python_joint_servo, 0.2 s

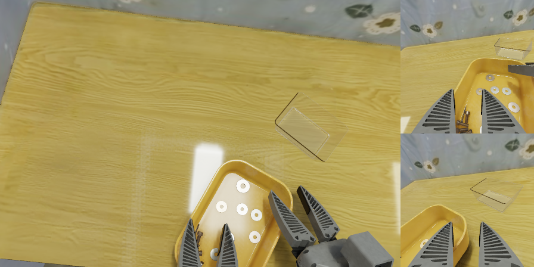R joints -124 2 -5 -157 5 -49 5, 376 -128 58, 81 22 -55, 11 -97 -22, 58. L joints 112 22 44 -159 -3 57 44, 321 40 75, 81 -9 -58, -19 -97 -13, 59. Camera 341 87 655, 28 -7 -96, -5 -100 6
right.servo_j([-2.163, 0.033, -0.088, -2.748, 0.091, -0.851, 0.087])
right.gripper.move(0.058)
left.servo_j([1.957, 0.383, 0.775, -2.777, -0.051, 0.995, 0.775])
left.gripper.move(0.059)

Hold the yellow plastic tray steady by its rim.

right.gripper.move(0.050)
left.servo_j([1.956, 0.345, 0.787, -2.748, -0.049, 1.033, 0.793])
left.gripper.move(0.050)
